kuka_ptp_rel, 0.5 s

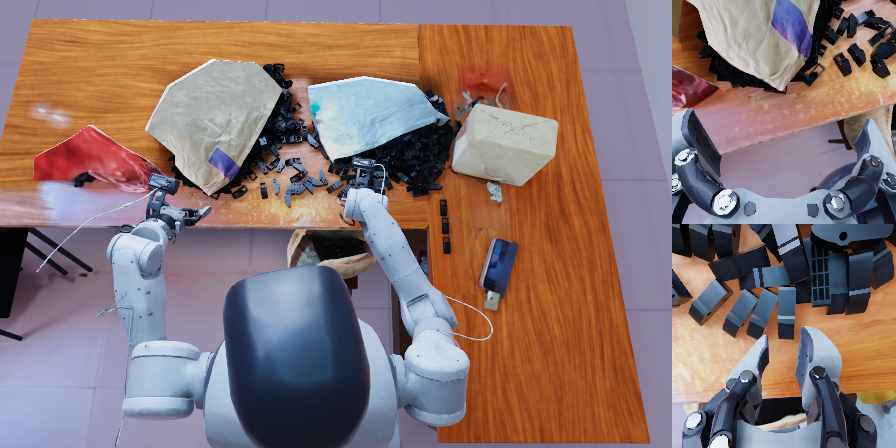R joints -64 -75 56 -85 -70 40 76, 520 -136 41, 46 -1 -89, -15 -99 -7, 25. L joints 100 -73 -108 -117 55 -22 -62, 450 336 185, 76 -24 -60, -27 -96 4, 126. Camera 25 -49 1323, 30 -1 -95, 1 -100 1

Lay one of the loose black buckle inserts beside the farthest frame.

R: PTP_REL {A1 0.58, A2 -1.52, A3 0.69, A4 5.78, A5 2.12, A6 -3.14, A7 -3.78}
R: GRIP(24.3)
